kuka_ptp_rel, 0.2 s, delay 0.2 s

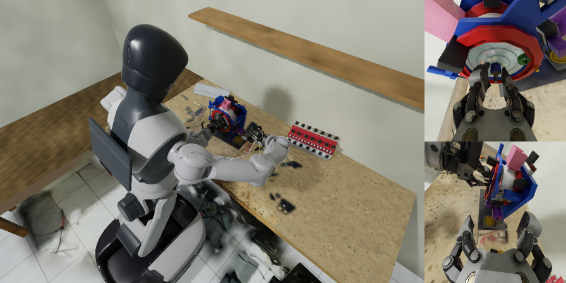R joints -13 -47 -3 -51 -82 -42 -63, 516 -162 217, 11 96 -25, 91 1 40, 100. L joints 63 -85 -30 -83 131 39 -60, 501 34 165, 97 16 -19, -2 -71 -70, 22. Camera -269 -590 1164, 47 43 -77, 67 -74 0

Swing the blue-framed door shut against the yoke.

R: PTP_REL {A1 0.03, A2 -0.02, A3 -0.03, A4 0.00, A5 0.00, A6 -0.05, A7 0.07}
L: PTP_REL {A1 -1.28, A2 -2.94, A3 -0.81, A4 3.59, A5 2.03, A6 0.94, A7 -2.61}
L: GRIP(0.0)
